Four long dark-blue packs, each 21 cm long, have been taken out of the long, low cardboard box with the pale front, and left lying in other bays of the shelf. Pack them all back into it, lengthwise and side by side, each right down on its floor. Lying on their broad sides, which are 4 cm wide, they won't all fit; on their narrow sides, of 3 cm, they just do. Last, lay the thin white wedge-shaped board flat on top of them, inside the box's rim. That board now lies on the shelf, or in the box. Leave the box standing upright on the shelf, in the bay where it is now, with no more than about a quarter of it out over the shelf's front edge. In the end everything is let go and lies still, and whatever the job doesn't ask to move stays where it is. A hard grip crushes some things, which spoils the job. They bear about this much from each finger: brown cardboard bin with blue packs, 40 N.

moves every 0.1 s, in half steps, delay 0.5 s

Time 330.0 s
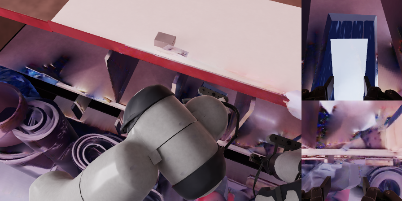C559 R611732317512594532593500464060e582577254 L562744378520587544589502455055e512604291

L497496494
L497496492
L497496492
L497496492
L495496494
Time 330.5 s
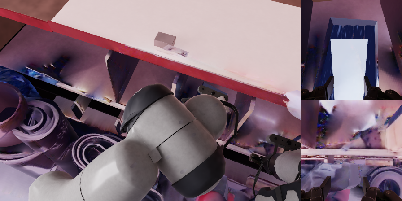C559 R611732317512594532593500464060e582577254 L563742380522586546590501456055e512604292

L495494494
L498494496
L498496498
hold
hold
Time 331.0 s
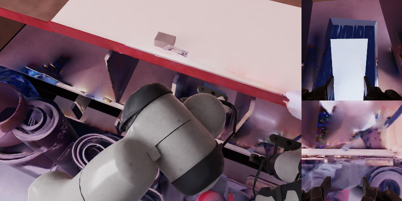C559 R611732317512594532593500464060e582577254 L563742379523586546590500456055e511604293

hold
hold
hold
hold
hold
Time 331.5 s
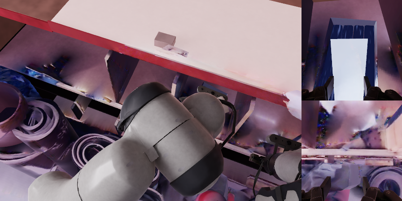C559 R611732317512594532593500464060e582577254 L562741378523586546590500456055e511603293

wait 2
L514514523496502502490
L527524543494502505490
L536536561492502505490
L544546572492502505490
L538556560492502505490
L531564547492502505490
L525552530
L522538518
L519524512
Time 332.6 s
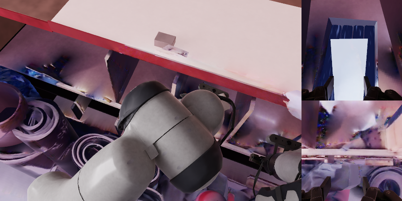C559 R611732317512594532593500464060e582577254 L565743383521588542589500455055e511605295

L517514508
L515510509500502500514
L513510507500502500514
L509510505500502500514
L502508504500502500511
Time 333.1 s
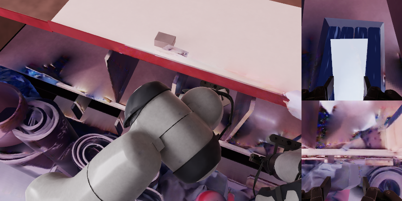C559 R611732317512594532593500464060e582577254 L566750387519590539589500455055e512611299

L495480492504500498500
L490448483508500495500
L471426449508504495500
L445414411506508497500
L416414372502510500500
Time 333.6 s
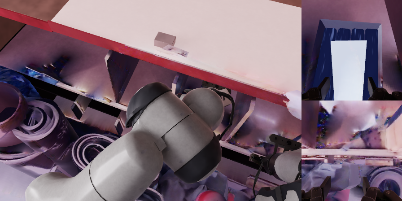C559 R611732317512594532593500464060e582577254 L569751388520590539589500455069e512612299

L398418348500510500500
L391428340498510502500
L389436343498508502500
L401446363498506502506
L416452384500506502506
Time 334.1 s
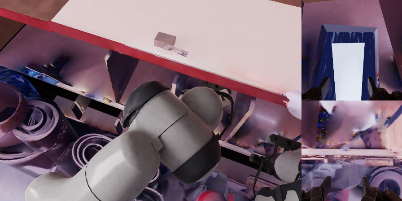C559 R611732317512594532593500464060e582577254 L566744384523588542588500452069e510606297

L439462420500504502506
L458468448
L473474469
L480478480
L482480482
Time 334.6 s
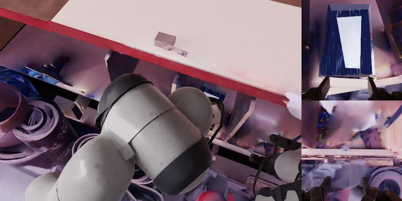C559 R611732317512594532593500464060e582577254 L552737361524589539586499449074e502592290

L482480482
L482480484
L485484488
L489488493
L494494499
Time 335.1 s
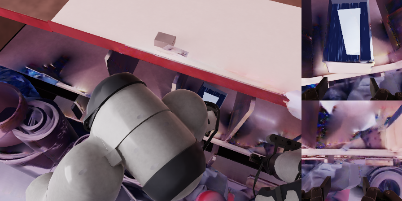C559 R611732317512594532593500464060e582577254 L549735357524589539585500448075e499588287

hold
L500504504
L503506506
L502506504
L502506504
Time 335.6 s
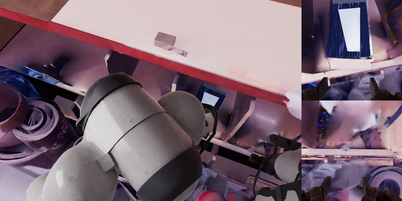C559 R611732317512594532593500464060e582577254 L547732354525589539585500447075e497586285

L504506504
L504506504
L504506504
L504506504
L504506504
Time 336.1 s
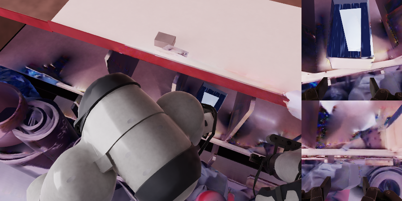C559 R611732317512594532593500464060e582577254 L546732355524589540585500447075e497586285

L504506504
L504504504
L504504502
hold
hold
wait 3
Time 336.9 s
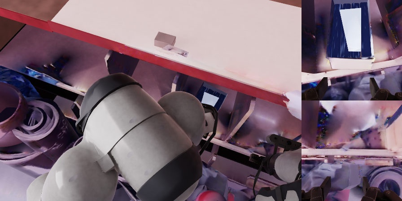C559 R611732317512594532593500464060e582577254 L547733355524589540585500448075e497586285

hold
hold
hold
hold
hold
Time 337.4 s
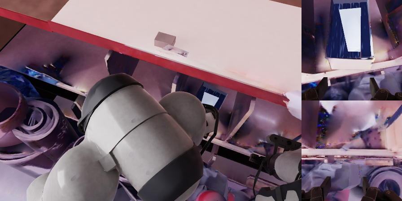C559 R611732317512594532593500464060e582577254 L547733355524589540585500448075e498586286

done
